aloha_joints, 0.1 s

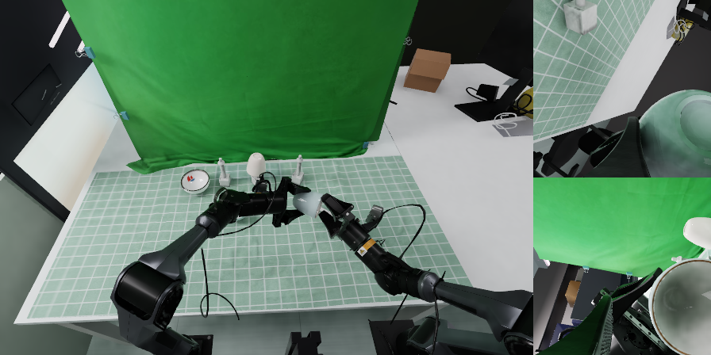R joints 36 74 -21 2 -52 79, 297 -89 251, 81 58 6, 13 -10 -99, 99. L joints -27 93 -66 -81 40 -14, 333 -29 236, 29 -87 -39, 49 -21 84, 65. Camera -84 70 855, 64 0 -77, -3 -100 -2
[-0.468, 1.626, -1.148, -1.415, 0.692, -0.253, 0.65, 0.634, 1.297, -0.361, 0.027, -0.909, 1.377, 1.00]

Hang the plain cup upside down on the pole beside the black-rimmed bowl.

[-0.437, 1.631, -1.184, -1.279, 0.672, -0.259, 0.60, 0.603, 1.288, -0.416, 0.073, -0.736, 1.203, 0.92]
